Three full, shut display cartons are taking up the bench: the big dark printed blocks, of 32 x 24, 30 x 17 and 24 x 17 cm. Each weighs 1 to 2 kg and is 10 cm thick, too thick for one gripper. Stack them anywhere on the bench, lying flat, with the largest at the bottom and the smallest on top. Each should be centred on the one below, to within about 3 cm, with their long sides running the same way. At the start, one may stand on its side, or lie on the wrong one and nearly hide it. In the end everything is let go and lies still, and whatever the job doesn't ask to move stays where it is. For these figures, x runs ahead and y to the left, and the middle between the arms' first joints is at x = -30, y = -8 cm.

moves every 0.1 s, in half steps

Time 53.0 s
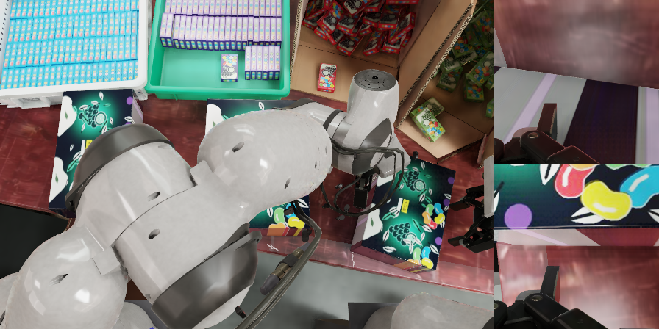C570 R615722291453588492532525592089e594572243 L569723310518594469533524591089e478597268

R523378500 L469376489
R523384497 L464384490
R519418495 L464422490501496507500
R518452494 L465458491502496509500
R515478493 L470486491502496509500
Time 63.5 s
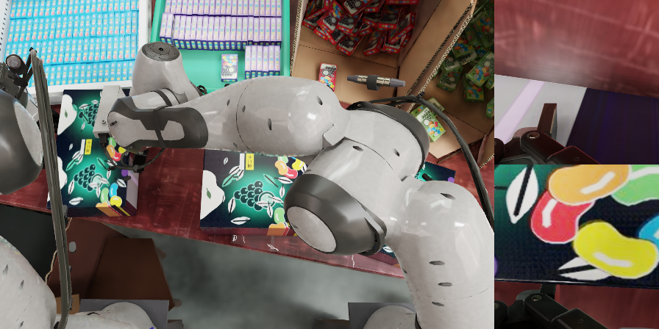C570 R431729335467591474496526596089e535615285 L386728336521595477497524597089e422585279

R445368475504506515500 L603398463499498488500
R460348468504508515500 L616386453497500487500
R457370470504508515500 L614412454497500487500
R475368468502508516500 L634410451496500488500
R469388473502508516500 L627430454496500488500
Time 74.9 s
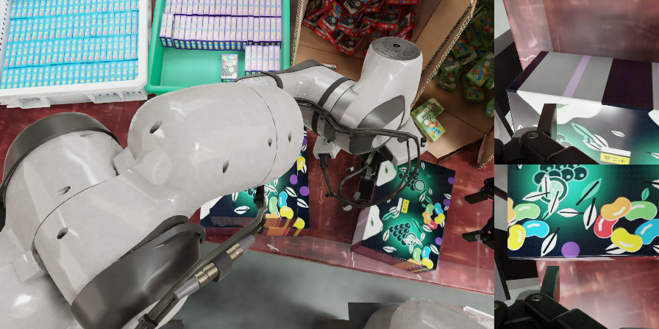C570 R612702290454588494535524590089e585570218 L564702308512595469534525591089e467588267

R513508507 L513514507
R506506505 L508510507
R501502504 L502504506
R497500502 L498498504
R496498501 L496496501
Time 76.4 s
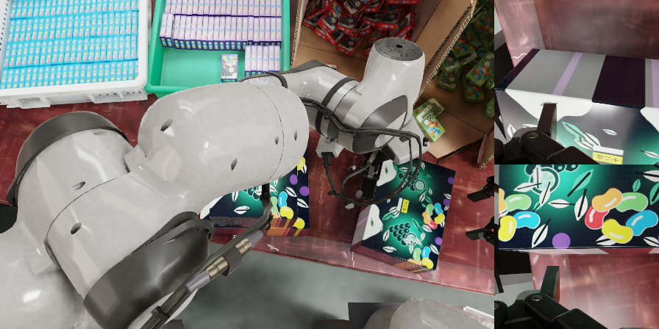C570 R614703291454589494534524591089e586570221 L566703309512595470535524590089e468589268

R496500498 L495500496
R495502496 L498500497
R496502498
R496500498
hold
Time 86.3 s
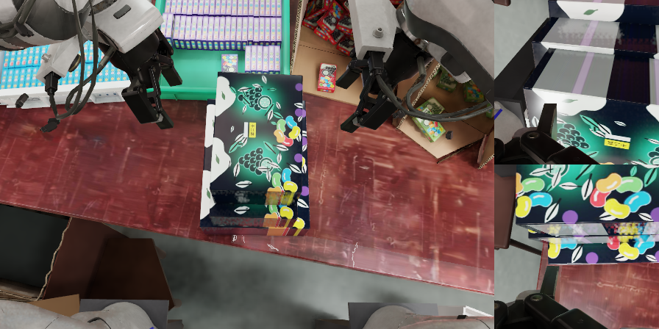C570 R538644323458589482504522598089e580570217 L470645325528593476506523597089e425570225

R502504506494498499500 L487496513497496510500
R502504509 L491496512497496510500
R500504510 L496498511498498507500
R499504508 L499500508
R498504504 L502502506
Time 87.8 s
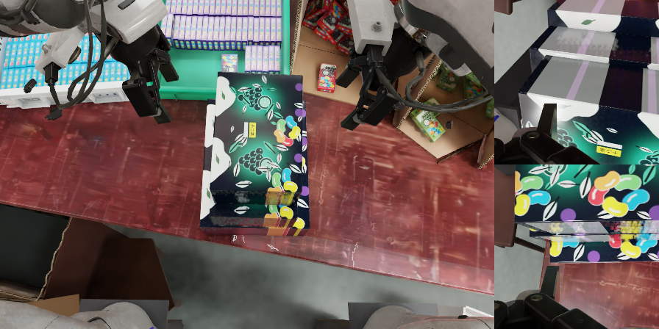C570 R538645324459589480504524597089e580570220 L469645327524594475503525597089e427570227

hold
hold
hold
hold
hold
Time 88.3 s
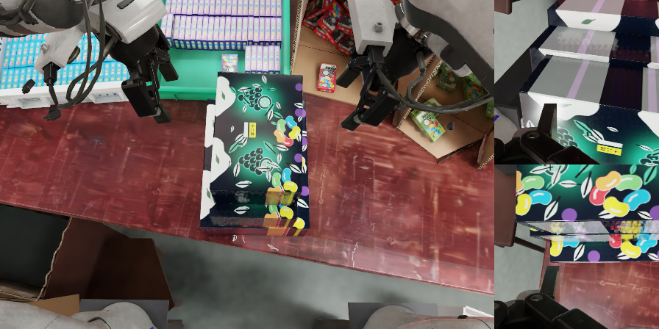C570 R538644324459589480504524597089e580570220 L469644327524594475503525597089e426570227

L500504497
L500504497
L500504497
hold
hold
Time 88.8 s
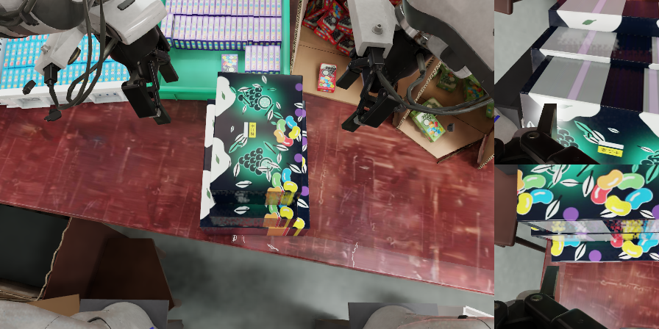C570 R538645324459589479504524597089e580570220 L469645326524594475503525597089e426570227

hold
hold
hold
hold
hold
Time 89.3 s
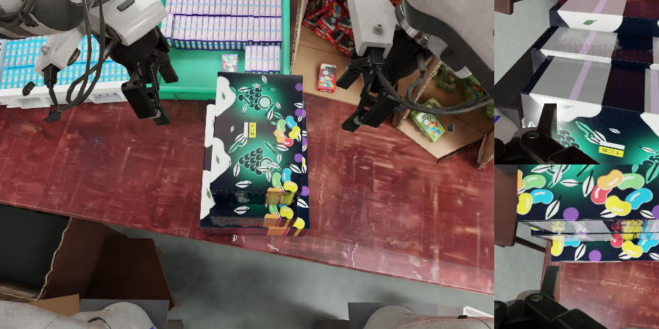C570 R538645324459589479504524597089e580570220 L469645326524594475503525597089e426570227

hold
hold
hold
hold
hold
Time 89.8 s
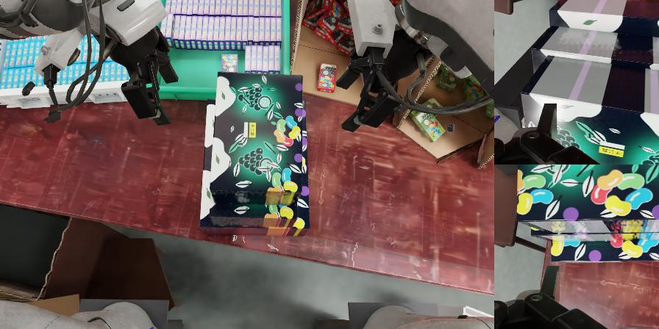C570 R538645324459589479504524597089e580570220 L469645326524594475503525597089e426570227

hold
hold
hold
hold
hold
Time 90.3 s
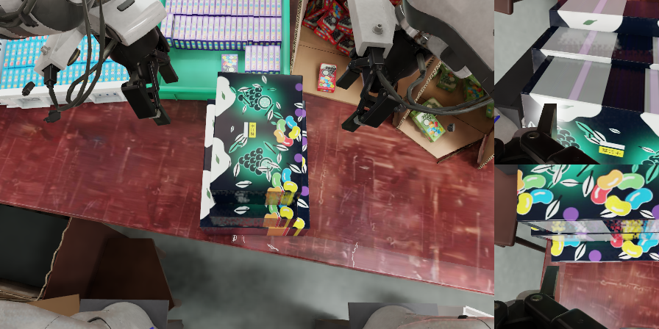C570 R538645324459589479504524597089e580570220 L469645326524594475503525597089e426570227

done
